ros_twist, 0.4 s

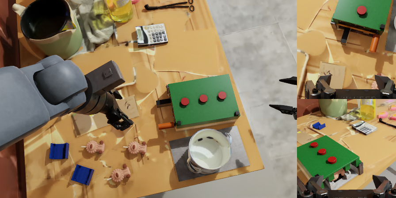R 452 -294 134, 34 80 -49, 89 -44 -10, 84. L 392 111 155, 17 -25 -95, -89 -45 -4, 76. Camera 158 -8 868, 35 8 -93, 3 -100 -7

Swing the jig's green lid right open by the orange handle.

right_twist: {linear: {x: 0.042, y: -0.001, z: -0.002}, angular: {x: -0.06, y: -0.09, z: 0.32}}
right_gripper: {position: 0.061}
left_twist: {linear: {x: -0.018, y: -0.088, z: -0.074}, angular: {x: -0.05, y: 0.03, z: -0.27}}
left_gripper: {position: 0.053}
